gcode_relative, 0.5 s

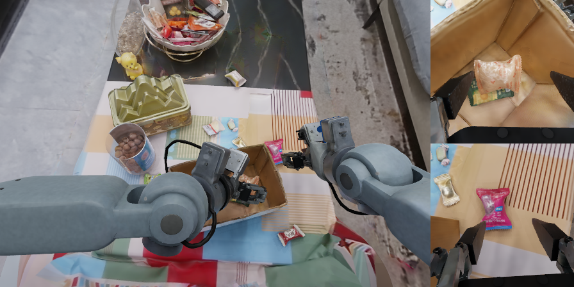R 549 -247 71, 45 14 -88, 30 -95 0, 61. L 454 -115 115, 38 -42 -82, -42 -87 25, 93. Camera 289 -48 706, 40 2 -92, 6 -100 0

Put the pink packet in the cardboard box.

T1 G91 G1 X15.2 Y18.2 Z-49.8 A-0.1 B0.0 C1.1 S59.8
T2 G91 G1 X11.7 Y29.2 Z80.0 A-3.2 B-8.8 C-2.1 S93.3
